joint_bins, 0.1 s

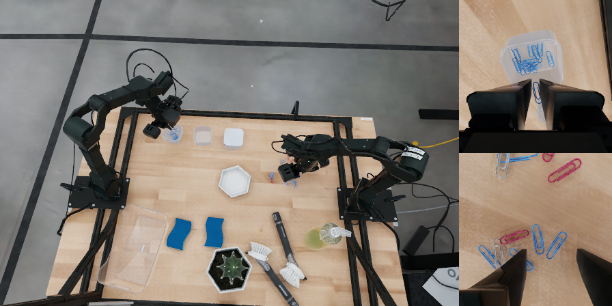R joints -29 90 43 -43 1 36, 112 -256 32, 0 0 -100, 42 -91 0, 38. L joints 62 104 71 -55 16 88, 265 261 70, -11 -26 -96, 90 -44 1, 8. Camera -253 18 1052, 39 0 -92, 5 -100 2

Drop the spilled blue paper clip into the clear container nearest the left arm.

128 128 128 128 128 128 119 131 131 125 133 132 131 0
